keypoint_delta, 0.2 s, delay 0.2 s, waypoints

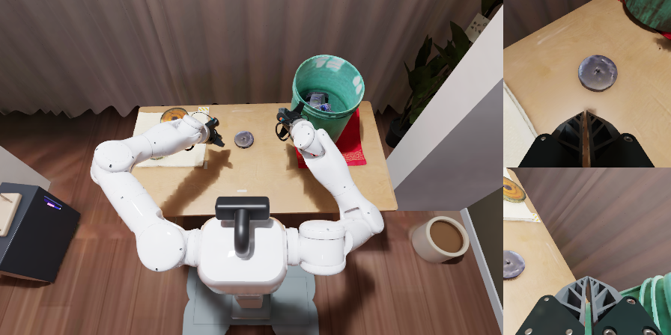R 97 939 762, -34 40 85, 52 -68 52, 0. L -159 1108 744, 36 83 43, 77 1 -64, 0. Camera 1238, -2 88 47, 100 2 0

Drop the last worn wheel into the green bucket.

R464574521495513491502521492 L513528522497495511496495509
